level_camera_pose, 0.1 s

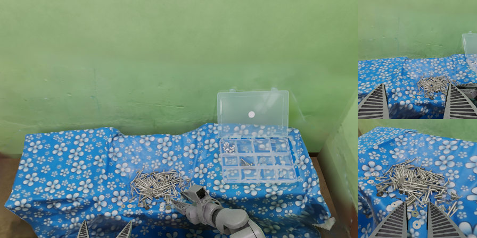R -18 1058 531, -53 62 57, 75 4 66, 40. L -217 838 341, 0 40 92, 100 2 -1, 119. Camera 1098, -1 75 66, 100 2 0
R496765383447562557575504566040 L446710335500540592600502499119

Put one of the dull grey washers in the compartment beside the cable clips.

R494765384449562559577503564029
